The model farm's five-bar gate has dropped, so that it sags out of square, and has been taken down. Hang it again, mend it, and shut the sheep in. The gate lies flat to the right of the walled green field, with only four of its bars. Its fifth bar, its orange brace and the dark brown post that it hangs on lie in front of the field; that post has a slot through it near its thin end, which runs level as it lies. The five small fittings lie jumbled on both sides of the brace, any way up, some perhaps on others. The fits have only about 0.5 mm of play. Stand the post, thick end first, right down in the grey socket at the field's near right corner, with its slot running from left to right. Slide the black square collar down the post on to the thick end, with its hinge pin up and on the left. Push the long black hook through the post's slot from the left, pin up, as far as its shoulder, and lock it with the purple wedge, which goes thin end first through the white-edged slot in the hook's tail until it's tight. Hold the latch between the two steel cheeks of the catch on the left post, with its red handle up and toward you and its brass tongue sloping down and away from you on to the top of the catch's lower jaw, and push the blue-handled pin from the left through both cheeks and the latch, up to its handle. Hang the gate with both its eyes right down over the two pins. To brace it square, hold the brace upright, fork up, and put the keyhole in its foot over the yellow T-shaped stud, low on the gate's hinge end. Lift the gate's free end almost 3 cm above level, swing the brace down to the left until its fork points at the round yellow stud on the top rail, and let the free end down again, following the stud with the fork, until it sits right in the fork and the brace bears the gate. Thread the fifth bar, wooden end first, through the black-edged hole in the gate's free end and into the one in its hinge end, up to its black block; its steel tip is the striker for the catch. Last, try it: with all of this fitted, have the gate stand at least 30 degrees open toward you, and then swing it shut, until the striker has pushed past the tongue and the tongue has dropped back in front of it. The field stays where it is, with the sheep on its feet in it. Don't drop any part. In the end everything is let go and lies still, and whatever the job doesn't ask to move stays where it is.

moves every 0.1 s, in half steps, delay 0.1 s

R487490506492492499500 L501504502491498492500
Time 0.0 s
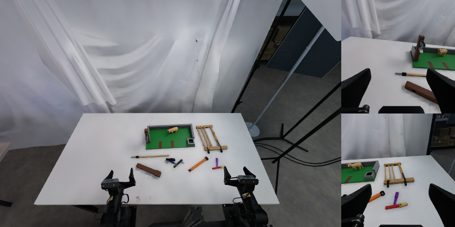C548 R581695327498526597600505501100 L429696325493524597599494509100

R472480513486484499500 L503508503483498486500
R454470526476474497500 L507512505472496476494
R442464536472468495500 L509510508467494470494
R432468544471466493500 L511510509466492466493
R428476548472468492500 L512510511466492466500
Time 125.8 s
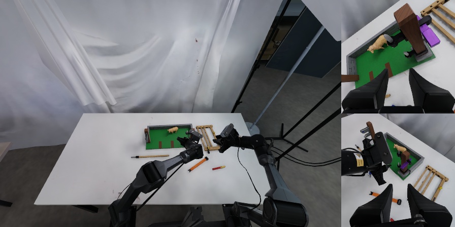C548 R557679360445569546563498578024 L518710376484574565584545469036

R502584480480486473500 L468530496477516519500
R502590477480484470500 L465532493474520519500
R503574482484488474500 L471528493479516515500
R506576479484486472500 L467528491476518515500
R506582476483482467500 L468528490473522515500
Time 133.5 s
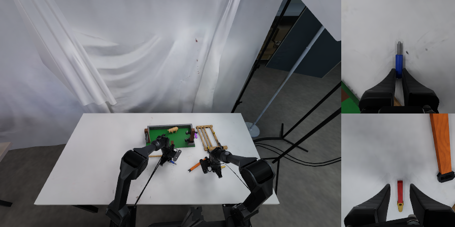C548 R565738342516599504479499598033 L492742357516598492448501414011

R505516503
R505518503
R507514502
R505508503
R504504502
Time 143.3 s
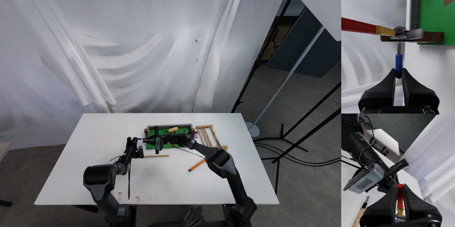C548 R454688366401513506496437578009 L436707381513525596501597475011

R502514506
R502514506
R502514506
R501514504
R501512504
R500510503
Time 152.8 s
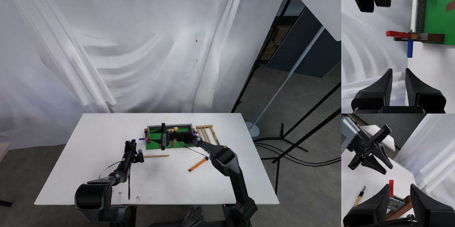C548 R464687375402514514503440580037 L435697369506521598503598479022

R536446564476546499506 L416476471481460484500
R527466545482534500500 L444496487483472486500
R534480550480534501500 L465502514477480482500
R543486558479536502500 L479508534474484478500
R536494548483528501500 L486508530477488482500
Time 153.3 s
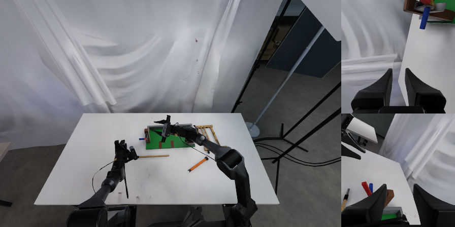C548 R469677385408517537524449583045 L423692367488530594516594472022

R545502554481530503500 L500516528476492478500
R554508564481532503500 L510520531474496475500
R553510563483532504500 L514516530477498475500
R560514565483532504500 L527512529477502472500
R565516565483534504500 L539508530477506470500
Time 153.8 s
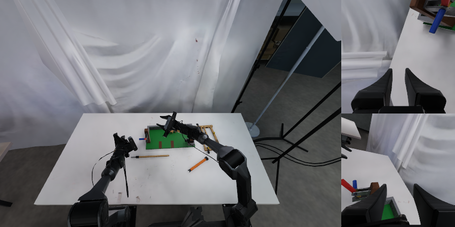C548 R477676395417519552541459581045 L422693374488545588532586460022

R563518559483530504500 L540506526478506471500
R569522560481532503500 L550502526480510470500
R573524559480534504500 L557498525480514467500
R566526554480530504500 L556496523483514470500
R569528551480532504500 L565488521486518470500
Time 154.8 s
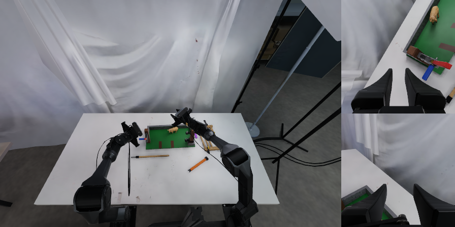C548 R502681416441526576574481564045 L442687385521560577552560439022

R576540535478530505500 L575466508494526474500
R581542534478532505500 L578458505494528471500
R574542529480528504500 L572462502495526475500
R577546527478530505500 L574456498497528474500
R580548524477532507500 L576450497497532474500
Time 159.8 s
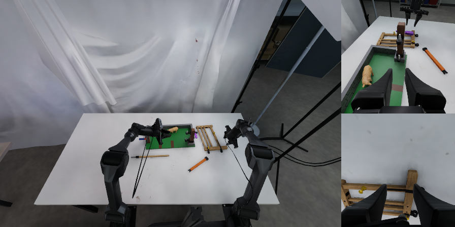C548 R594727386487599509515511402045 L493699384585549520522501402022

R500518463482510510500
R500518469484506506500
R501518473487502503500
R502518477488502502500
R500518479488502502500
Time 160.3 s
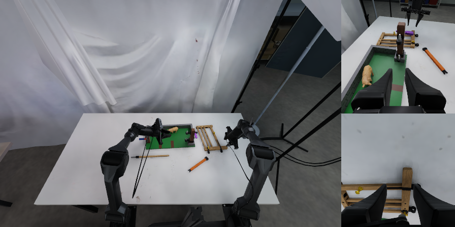C548 R594727384483598506511508401045 L493699384585549520522501402022

R500518479488502502500
R500518479488502502500
R501514483490500501500
R502510487
R502506493
hold
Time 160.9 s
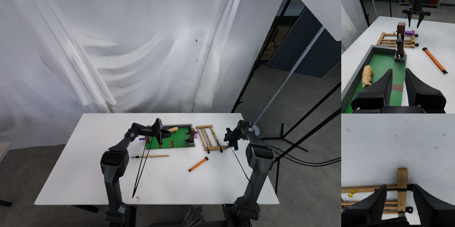C548 R593729381482598502510503401045 L493699384585549520522501402022

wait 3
R499516498
R496532498497500500500
R496532498
R494530502
R495526507500500497500
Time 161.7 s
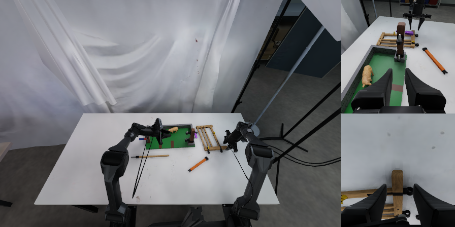C548 R593733379482598497510499400045 L493699384585549520522501402022

R495526510
R496518508
R495514510
R495514510
R495514510
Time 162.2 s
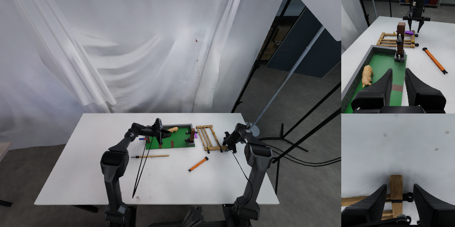C548 R593737379482598496509498400045 L493699384585549520522501402022

R494516508
R494516508
R494514508
R495510510
R495504510
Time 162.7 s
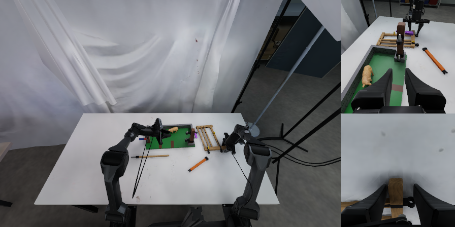C548 R592740379482598496509498400045 L493699384585549520522501402022

R496502508
R496502508
R496502508
R496502508
R498500507503500500460
R498500501500500500460
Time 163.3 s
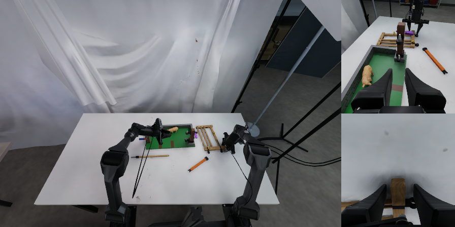C548 R592741380483599498509499400031 L493699384585549520522501402022

R498500501500500500469
R500500500500500500479
R500500500500500500479
R500500500500500500479
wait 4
R500472500
R499444498
R504426507509492495490
R510408515518484490490
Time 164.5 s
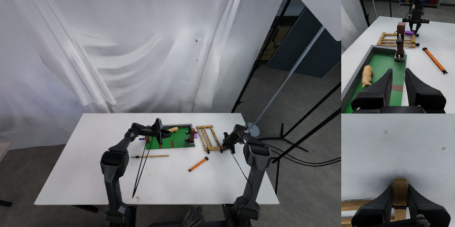C548 R592739379483598497509499400022 L493699384585549520522501402022

R518402527530476486490
R520402530534470482490
R520406530537466479490
R519410526536466478490
R518410524538466476490
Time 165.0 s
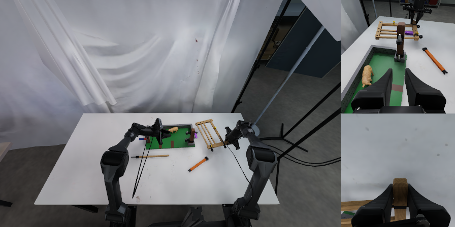C548 R594724383491599511526513404022 L493699384585549520522501402022

R518406524536466475490
R517404523536466475490
R515402521536468472490
R517402520538470471490
R517400520540472469490
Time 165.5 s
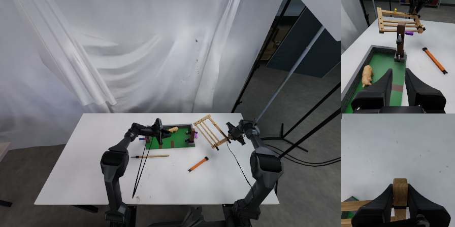C548 R597709386502595531550526417022 L493699384585549520522501402022

R519404526541480468490
R519408531543486467490
R515412537547492469490
R511412541551494473490
R498408541554492478490
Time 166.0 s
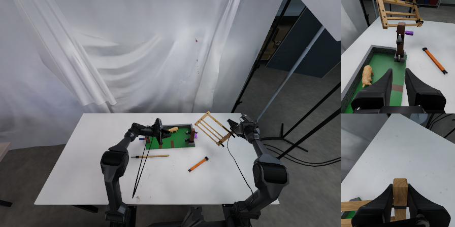C548 R599696390515583553566531432022 L493699384585549520522501402022

R485404541554490481490
R468400537555484485490
R457398533555480488490
R443398525553474492490
R430400520551472496490
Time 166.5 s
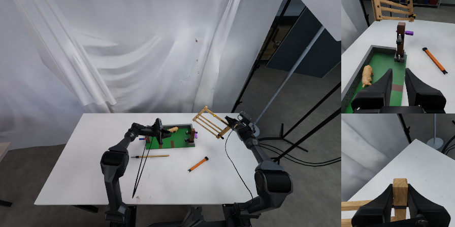C548 R595684396518562577576541450022 L493699384585549520522501402022

R421406509547468500490
R416412503543466501490
R433426499533472501490
R433432491529472504490
R426436484528470505490
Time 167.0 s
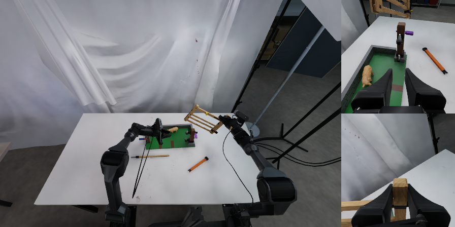C548 R581674398501543591585548477022 L493699384585549520522501402022

R431440483525472505490
R425442477524468506490
R423444471522466508490
R427450470521468509490
R422454464518466509490
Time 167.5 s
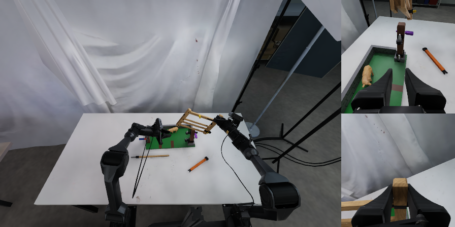C548 R565669394479532592586552502022 L493699384585549520522501402022

R421458456515466508490
R427460457514468507490
R426464450512466508490
R425468445511464509490
R431470446508466509490
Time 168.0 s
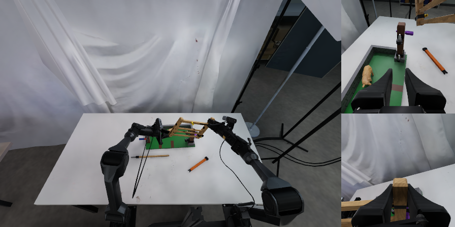C548 R553668386460528588582554520022 L493699384585549520522501402022

R431476440506466508490
R432482437505464506490
R437484441505466503490
R435492448510464499490
R432500450516462494490
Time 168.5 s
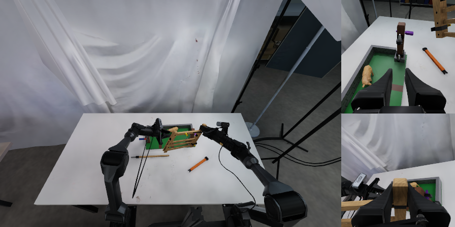C548 R538670375438527574573555541022 L493699384585549520522501402022

R438506473527466485490
R449512498536472480490
R461516522540482479490
R468518530543486480490
R473518533543490480490
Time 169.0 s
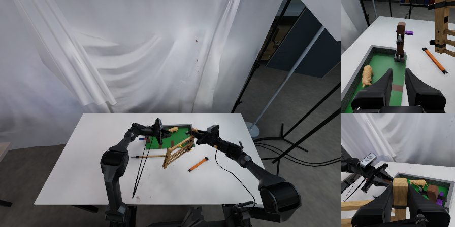C548 R528676373428525565569536562022 L493699384585549520522501402022

R477516532544492478490
R482514531543494480490
R483512530541496481490
R483502530531500487490
R482494528523500493490
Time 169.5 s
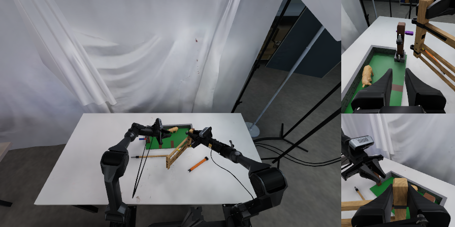C548 R524685379428523566569505573022 L493699384585549520522501402022

R479482528516502500490
R475472532512500505490
R475466532511500507490
R479468531509502508490
R483470527508502506490
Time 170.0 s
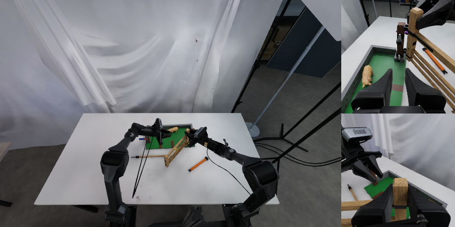C548 R519688383429522566568499573022 L493699384585549520522501402022

R490476522507502505490
R493480519507502505490
R496484517505504506490
R496486517505504506490
R496480514508502506490
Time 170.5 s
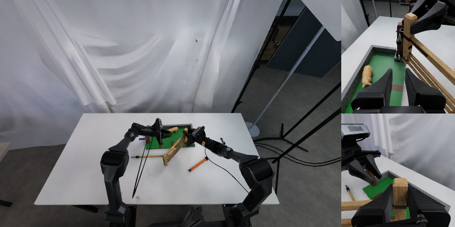C548 R517691385429522567568499573022 L493699384585549520522501402022

R498474513508502506490
R498474510506502508490
R498474510506502508490
R498474510506502508490
R498474510506500508490
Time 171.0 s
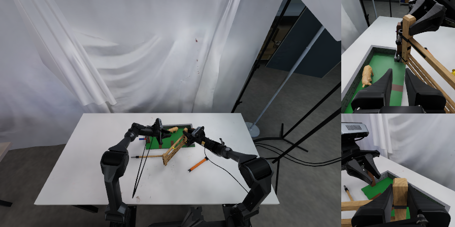C548 R517691385429522567569499573022 L493699384585549520522501402022

R498476507507500505490
R498476507507500505490
R497478505507500505490
R498480504505500503490
R497482503
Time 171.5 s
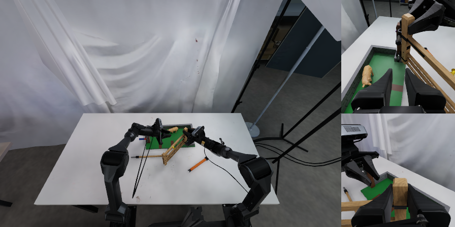C548 R517690386429520568569499572022 L493699384585549520522501402022

R498488501
R503504497
R505512496
R505512496
R505510496
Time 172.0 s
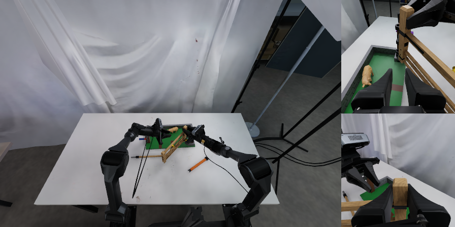C548 R516687387428516568569497573022 L493699384585549520522501402022

R505510496
R503508497
R500506497
hold
hold
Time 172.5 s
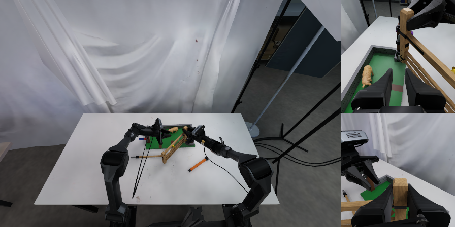C548 R517688387429518568569498572022 L493699384585549520522501402022

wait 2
R499502498501498502490
R499504496503498503490
R499506496504498505490
R496508495505498506490
R497510500504498505490
R498514504
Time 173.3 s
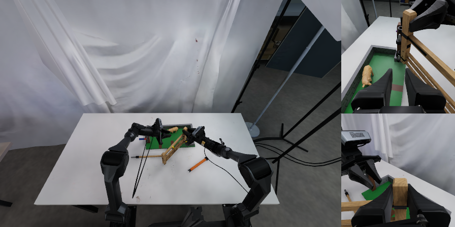C548 R516688385428516568568498573022 L493699384585549520522501402022

R498516504
R500518503
R500518503
R500518503
R500516503
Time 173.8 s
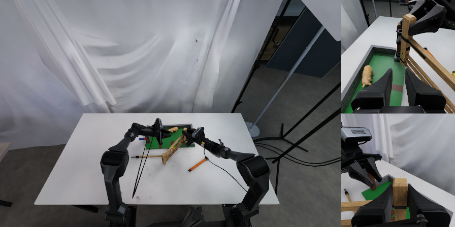C548 R516690385427515567568497574022 L493699384585549520522501402022

R500512503
R501510502
R501510502
R501508502
R501506502
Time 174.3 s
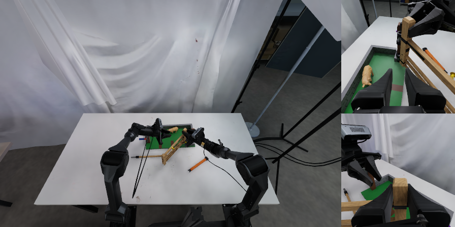C548 R516692385427515567568498574022 L493699384585549520522501402022

R500504500
hold
hold
R500506500
R500512500
R500516500
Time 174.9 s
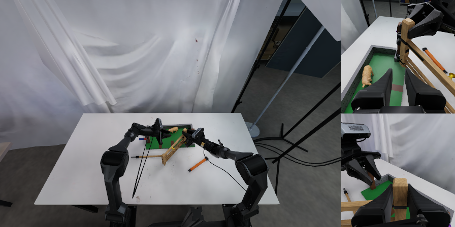C548 R516693386428515567568498573022 L493699384585549520522501402022

R500514500
R500514500
R500516500
R500510500
R500504500
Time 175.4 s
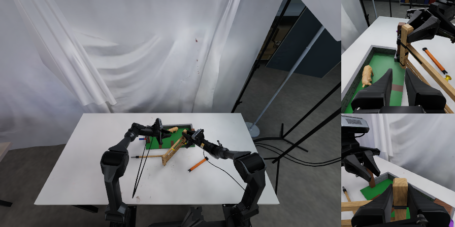C548 R516696386428515567568498573022 L493699384585549520522501402022

hold
hold
R499500498500500500514
R499498498500500500512
R500500500500500500510
hold
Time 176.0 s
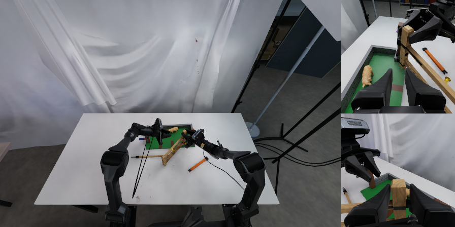C548 R516695386427513567568499573032 L493699384585549520522501402022

R503504500
R503504500
R503504500
R500504500
R500504500
R500504500
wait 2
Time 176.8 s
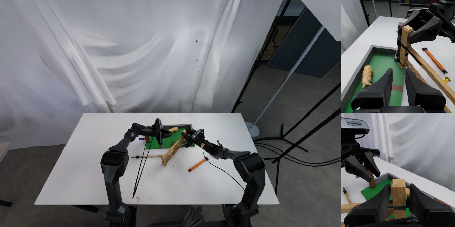C548 R516696386428514567568499573033 L493699384585549520522501402022

hold
hold
hold
R512498490
R523496481
R523494475
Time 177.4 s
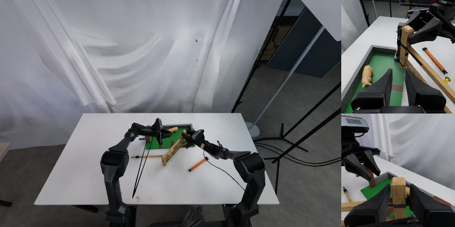C548 R518697384428516568569500573033 L493699384585549520522501402022

R519488482
R514484483
R513484484504498502500
R513486484
R511486485
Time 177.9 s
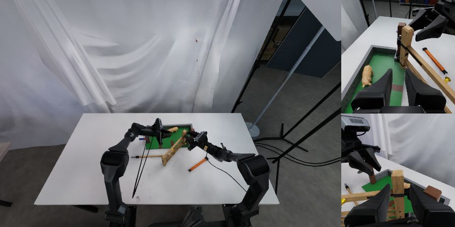C548 R521696382429517568569500572033 L493699384585549520522501402022

R511486485504496502500
R511486485504496502500
R508488488
R502488490
R500488494
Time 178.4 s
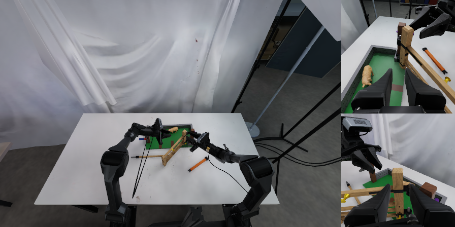C548 R523696379428517568568498573033 L493699384585549520522501402022

R499488496
R499490496
R499490496
R500492497
R499494498
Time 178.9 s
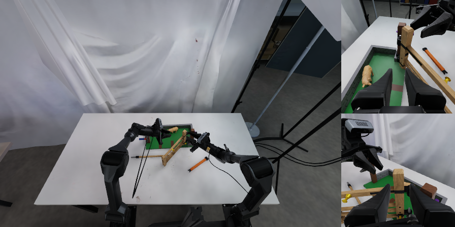C548 R523695379428515567568498573033 L493699384585549520522501402022

hold
hold
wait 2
L491496489495494510500
L479494478491488518500
L463490468489480527508
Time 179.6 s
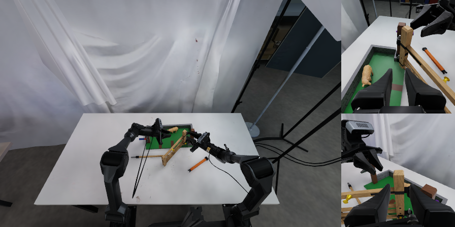C548 R523694379427515567568498574033 L493699383584551520523500403022

L451488463489472533508
L441486464490466535508
L436482465493462535505
L432478469499458530507
L427472472503456529505
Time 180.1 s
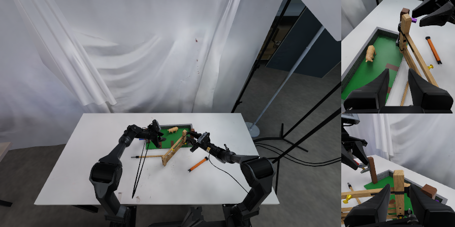C548 R523694379427515567568498574033 L483694374566569530541500409035

L424466478509454524507
L424460481514454520506
L425452479520454514508
L426448481523454512505
L429442481528456508505
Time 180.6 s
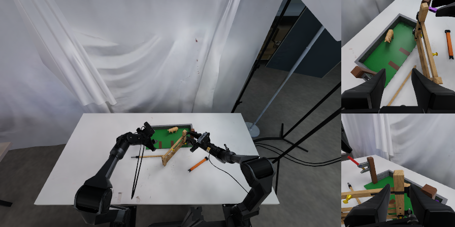C548 R523694379427515567568498574033 L467685367541574553568514428047

L431440483531458503500
L434454490535460502500
L438468495536460499500
L456506503539468493500
L474536506542476491500
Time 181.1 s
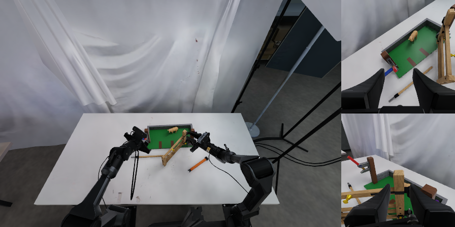C548 R523694379427515567568498574033 L455679363524563574583526451050

L510546497534494484500
L541540484526510481500
L557530475520520480500
L561526467512526477500
L563526457505530478500
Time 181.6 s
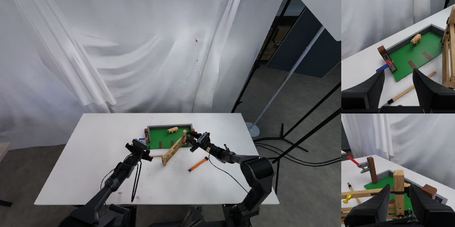C548 R523694379427515567568498574033 L458691360526549583587525458050

L567528452499532477500
L563530447496532480500
L557526450495528481500
L549520453493524482500
L542516460494520487500
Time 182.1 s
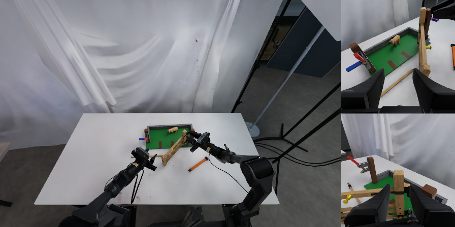C548 R523694379427515567568498574033 L469699349547546575581512442050

L532510470497516490500
L528506474498514491500
L525504477498514491500
L523504478496512493500
L522504479498512494500
